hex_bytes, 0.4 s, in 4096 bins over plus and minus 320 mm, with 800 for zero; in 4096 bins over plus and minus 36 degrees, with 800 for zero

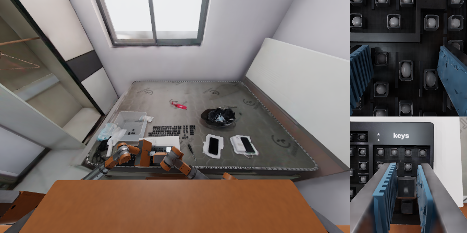R -41 682 279, -1 86 52, 100 0 1, 15. L -157 742 288, 43 89 17, 1 19 -98, 50. Base. Camera 877, 0 73 69, 100 0 0

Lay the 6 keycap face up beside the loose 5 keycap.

8138017F480D809804FFF8008008008008008006E6800800800
